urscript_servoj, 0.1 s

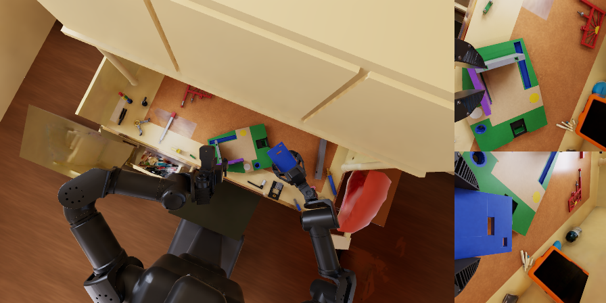R joints -51 -52 55 -97 -39 29 26, 599 -150 96, 54 63 -56, 83 -52 22, 86. L joints -118 45 -115 -131 163 -19 69, 466 96 187, 49 -4 -87, 27 -94 20, 30. Camera 413 46 1126, 11 4 -99, 38 -93 0
servoj([-0.8876, -0.9132, 0.9522, -1.6847, -0.6783, 0.4999, 0.4571]) # right
rq_move(23) # right
servoj([-2.0538, 0.7862, -2.0150, -2.2778, 2.8450, -0.3233, 1.1964]) # left
rq_move(175) # left

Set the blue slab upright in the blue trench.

servoj([-0.8693, -0.9346, 0.9570, -1.7280, -0.6605, 0.4687, 0.4504]) # right
rq_move(133) # right
servoj([-2.0266, 0.8359, -1.9721, -2.2833, 2.8196, -0.2610, 1.1903]) # left
rq_move(174) # left
